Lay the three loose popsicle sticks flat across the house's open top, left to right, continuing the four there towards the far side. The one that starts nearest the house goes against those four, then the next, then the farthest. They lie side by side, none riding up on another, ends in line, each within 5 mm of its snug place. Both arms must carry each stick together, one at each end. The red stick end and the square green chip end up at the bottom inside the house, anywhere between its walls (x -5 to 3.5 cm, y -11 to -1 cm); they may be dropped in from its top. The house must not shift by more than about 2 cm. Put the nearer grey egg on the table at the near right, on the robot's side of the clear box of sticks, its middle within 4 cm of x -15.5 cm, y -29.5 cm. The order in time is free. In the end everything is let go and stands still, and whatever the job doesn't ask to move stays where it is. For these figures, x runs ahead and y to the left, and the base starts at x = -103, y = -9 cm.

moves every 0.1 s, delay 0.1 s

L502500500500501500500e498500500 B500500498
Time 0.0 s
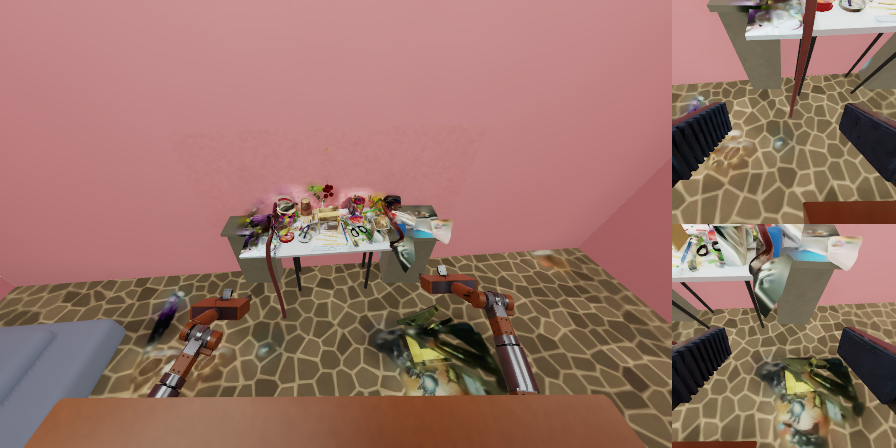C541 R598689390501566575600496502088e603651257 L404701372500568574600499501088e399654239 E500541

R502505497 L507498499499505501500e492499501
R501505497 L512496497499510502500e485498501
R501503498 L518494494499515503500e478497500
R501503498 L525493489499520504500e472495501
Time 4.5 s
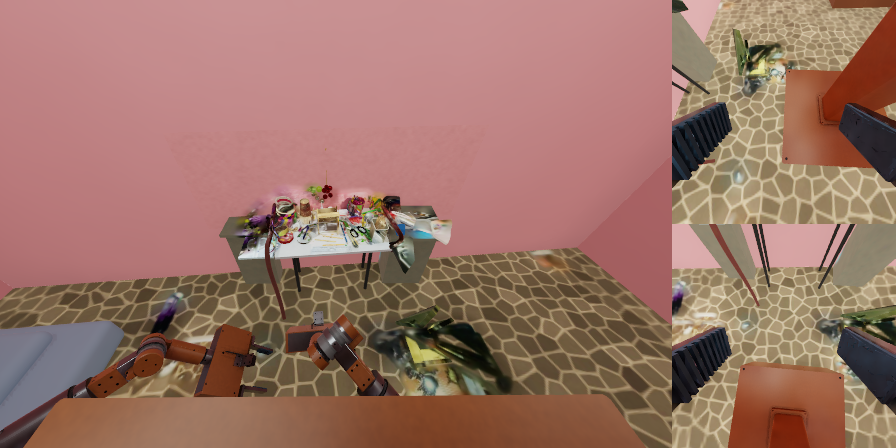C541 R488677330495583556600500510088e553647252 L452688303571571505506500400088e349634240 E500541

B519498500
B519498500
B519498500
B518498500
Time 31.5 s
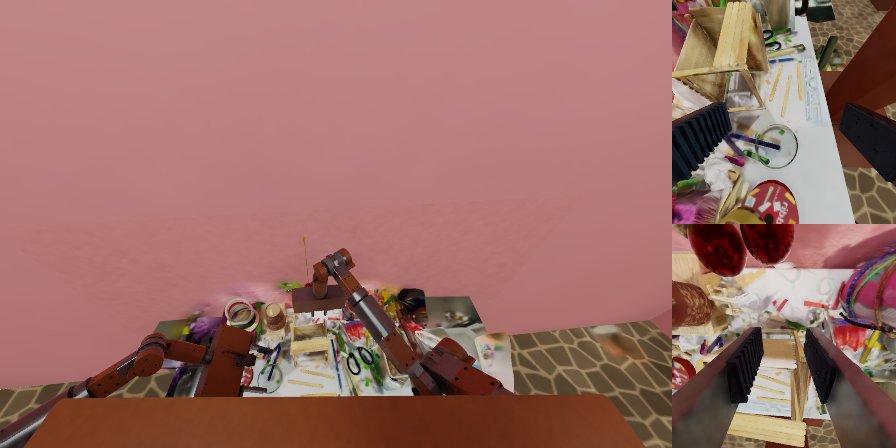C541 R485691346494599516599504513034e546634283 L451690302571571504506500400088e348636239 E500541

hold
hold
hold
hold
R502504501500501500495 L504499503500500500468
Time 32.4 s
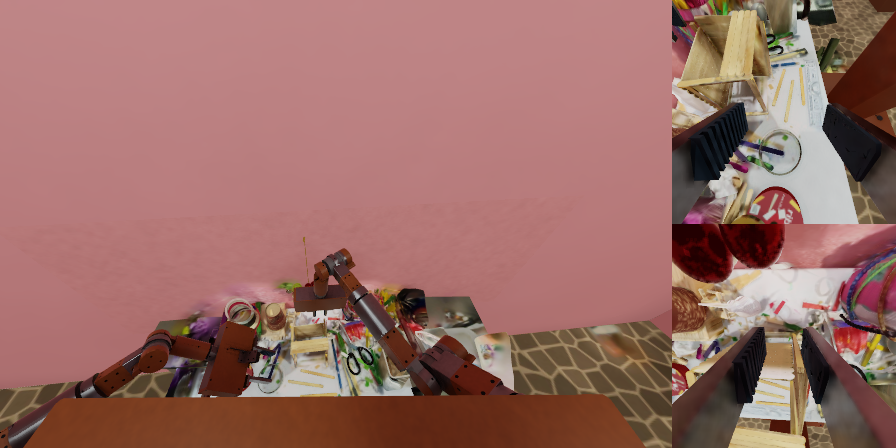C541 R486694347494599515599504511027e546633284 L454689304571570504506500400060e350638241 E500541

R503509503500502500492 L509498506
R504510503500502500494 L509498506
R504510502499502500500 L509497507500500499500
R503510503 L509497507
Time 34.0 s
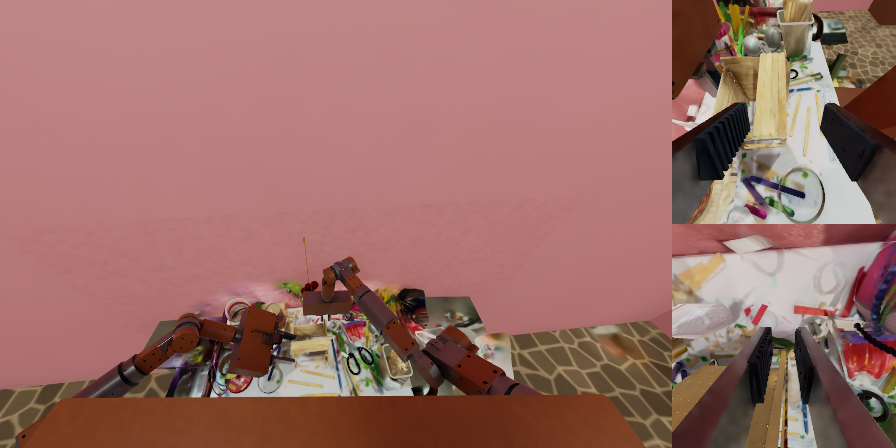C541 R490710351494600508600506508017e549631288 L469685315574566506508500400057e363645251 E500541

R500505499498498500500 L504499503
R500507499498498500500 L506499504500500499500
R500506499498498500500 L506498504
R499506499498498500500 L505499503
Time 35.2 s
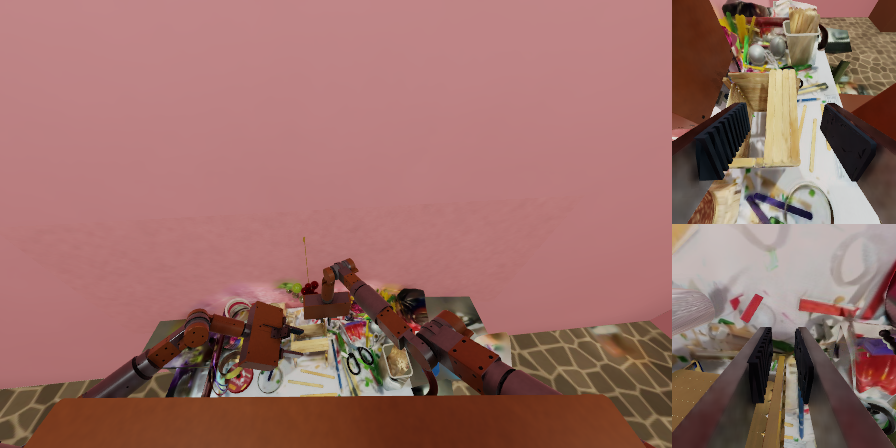C541 R490717349494600499599506514017e545625294 L474684318576565507510500400057e367646254 E500541

R500503499 L502501501
R500502500 L501502501
R499503499499499500500 L501502500
R499504499498499500500 L501503500
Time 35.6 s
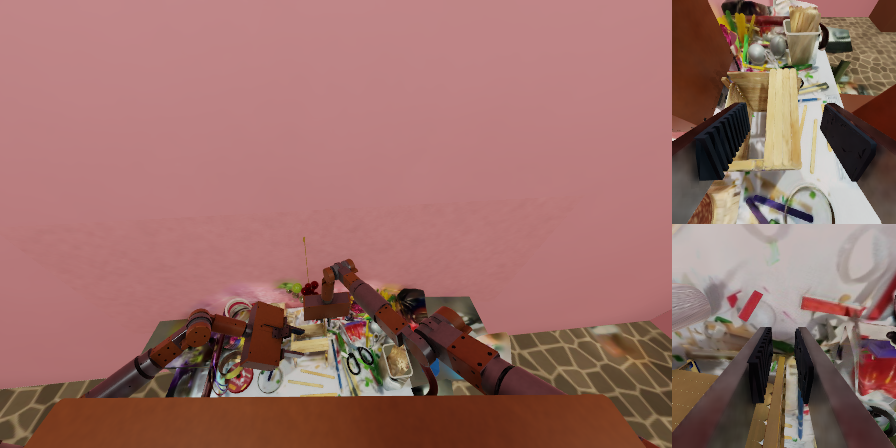C541 R490719349494600497599506515017e544623295 L475685318576565507510500400057e368647254 E500541

R499503499498499500500 L501503500
R500503499 L501503500
R500503499499499500500 L500503500
hold
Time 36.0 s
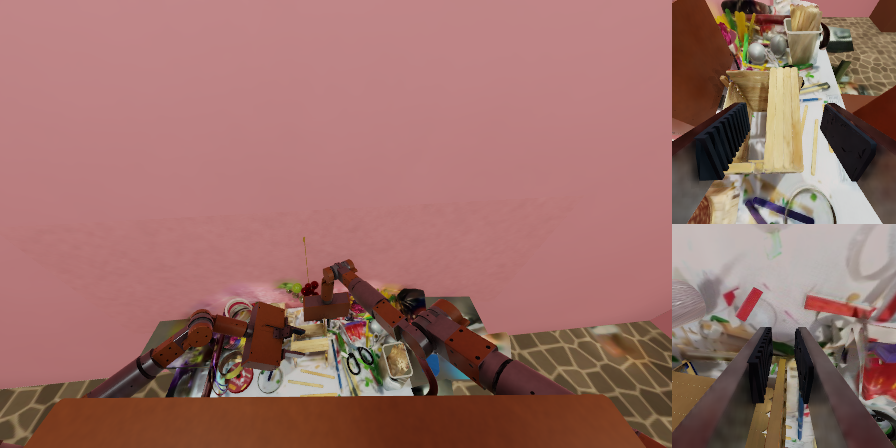C541 R490720348494600495598507516017e543619297 L475686319576565507510500400057e368647254 E500541

hold
hold
hold
L501504501
L502508501
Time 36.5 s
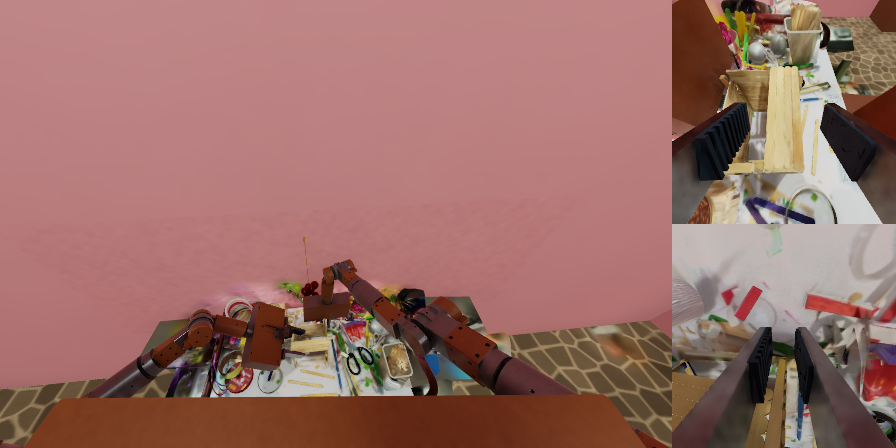C541 R490720348494600494598507517017e542618298 L475686319576565507510500400057e369647254 E500541

L501506500
L501505500
L502506500
L502507500
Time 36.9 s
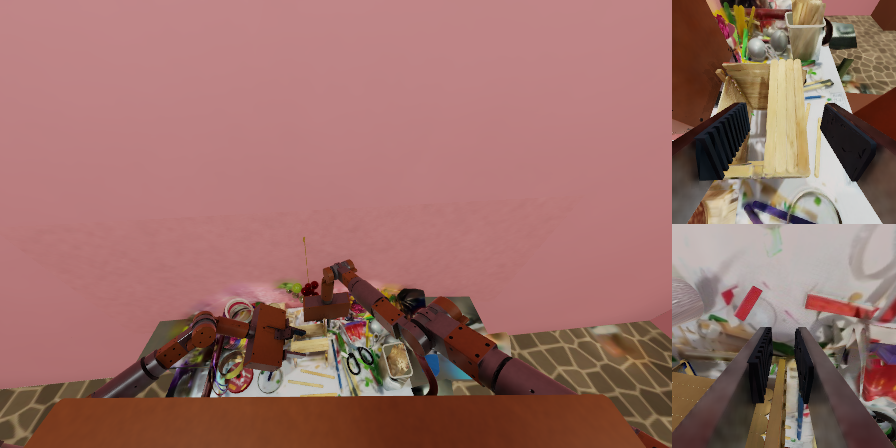C541 R490720348494600494598507517017e542618298 L476689319576565508510500400057e369647254 E500541

L501504500
L501503500
L501505501
L501505500
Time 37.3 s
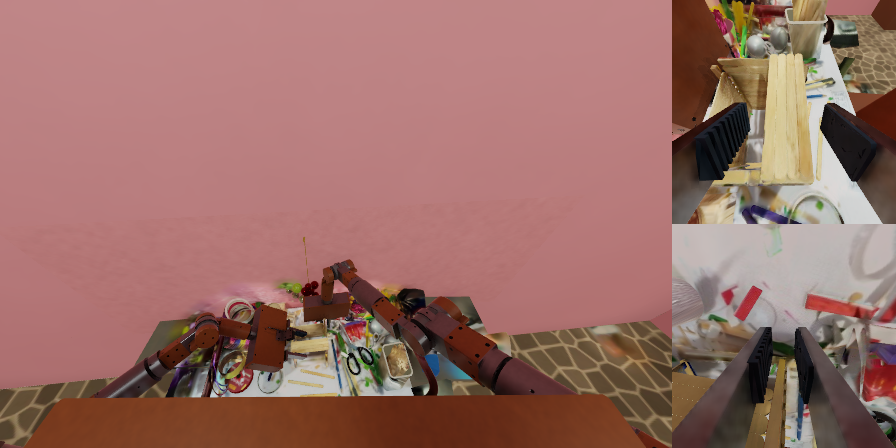C541 R490720348494600494598507517017e542618298 L476691320576565508510500401057e370648254 E500541

L501504500
L501503500
L500501500500500500495
L500500500500500500495
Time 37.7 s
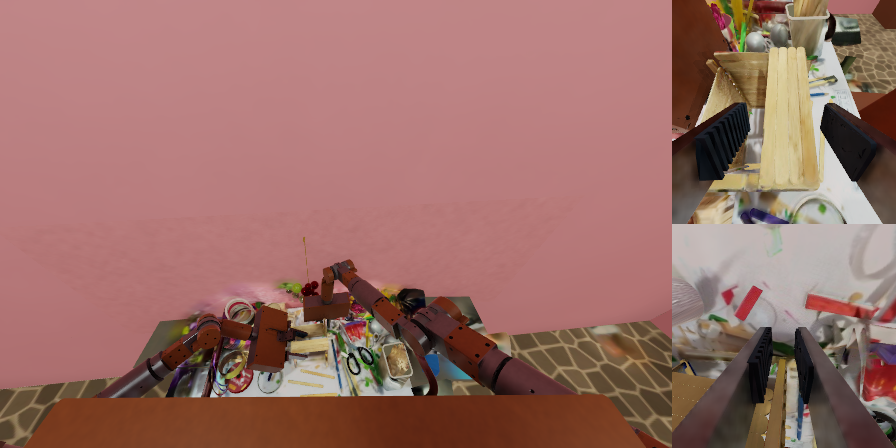C541 R490720348494600494598507517017e542618298 L476692320575565508510500401056e371648254 E500541

L500501500500500500495
L500501500500500500495
L500500500500500500495
L500500500500500500495
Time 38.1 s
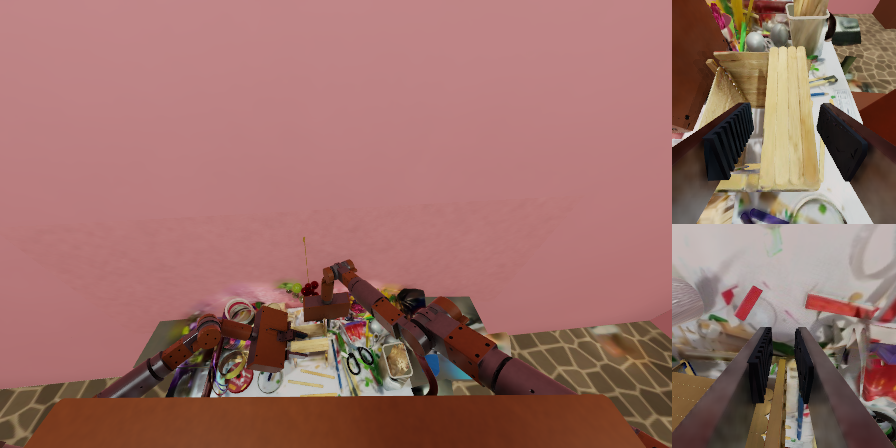C541 R490720348494600494598507517017e542618298 L476693320575565508510500401051e371648254 E500541

L500500500500500500495
L500500500500500500495
L500500500500500500495
L500500500500500500495
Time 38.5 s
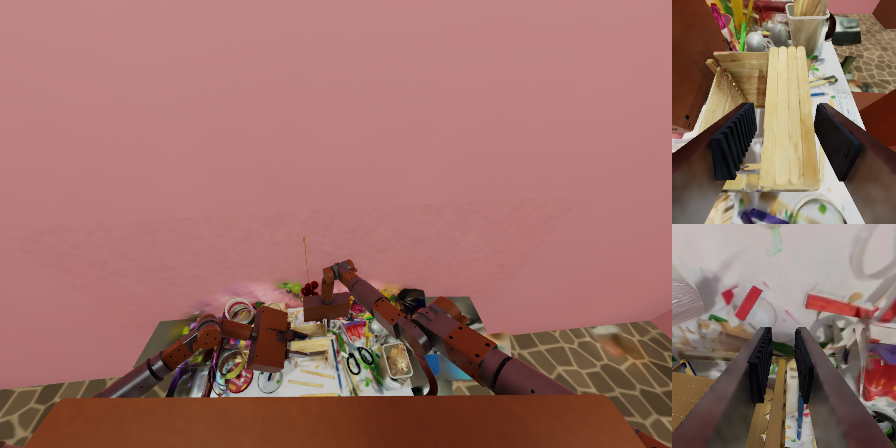C541 R490720348494600494598507517017e542618298 L476693320575565508510500401045e371648254 E500541

L500500500500500500495
L500500500500500500495
L500500500500500500495
L500500500500500500495
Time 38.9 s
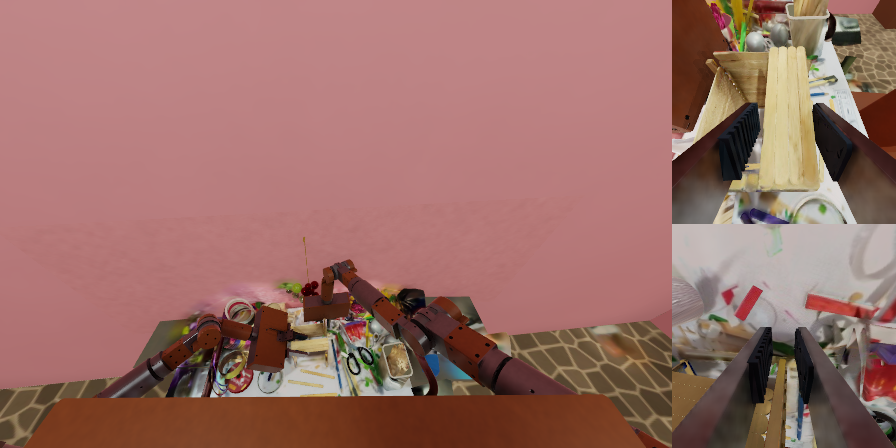C541 R490720348494600494598507517017e542618298 L476693320575565508510500401040e371648254 E500541

L500500500500500500495
L500501500500500500495
L500501500500500500495
L500500500500500500495
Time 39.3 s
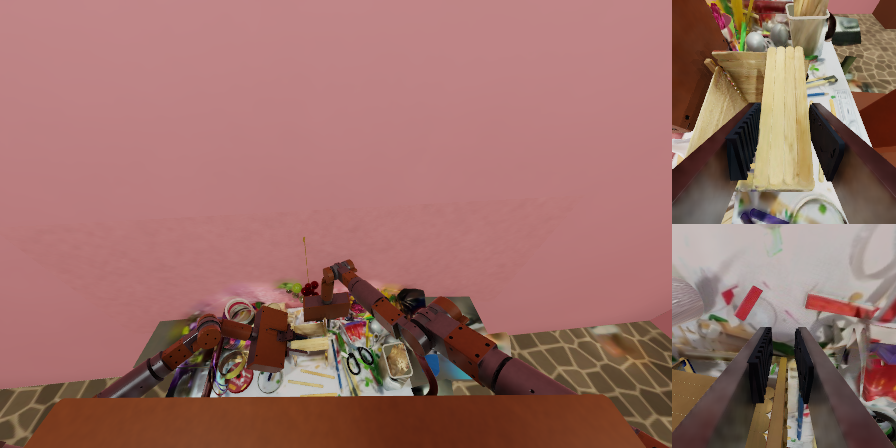C541 R490720348494600494598507517017e542618298 L476693320575565508510500401035e371648254 E500541

L500500500500500500495
L500500500500500500495
L501500498500500500507
L501500496
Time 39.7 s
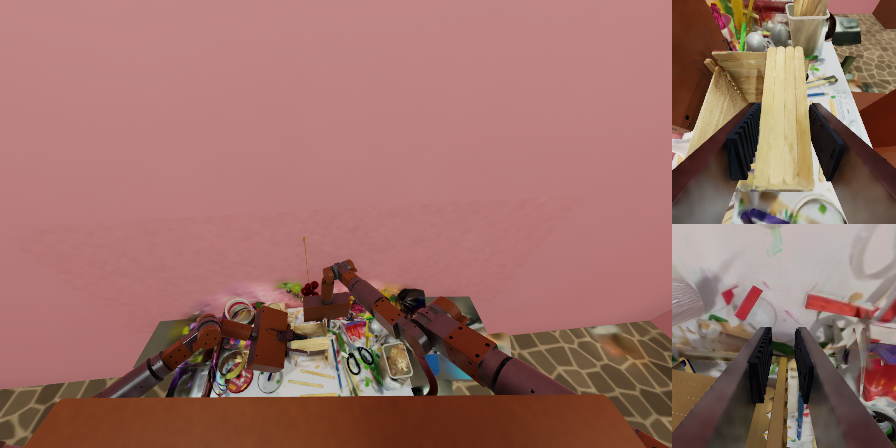C541 R490720348494600494598507517017e542618298 L476693320576565508510500401035e371648253 E500541

L500500497
L500501497
L500500497
L500500497
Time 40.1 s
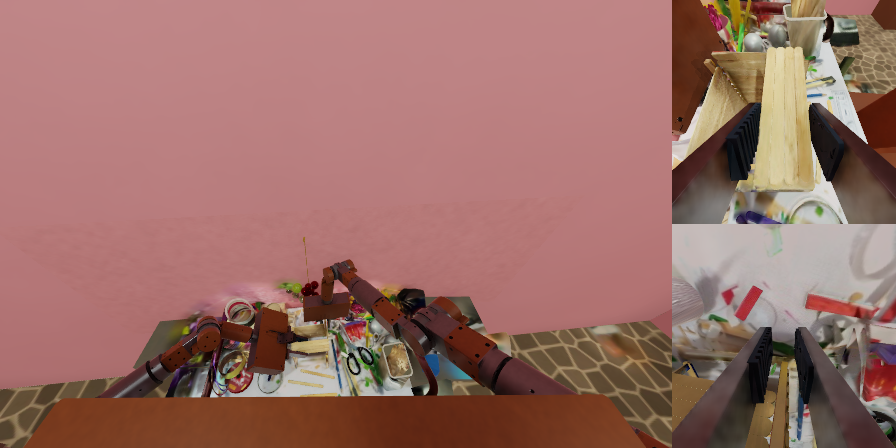C541 R490720348494600494598507517017e542618298 L477693318576565508510500400035e371648252 E500541

L501500497
L501500497
L501500497
L500501497
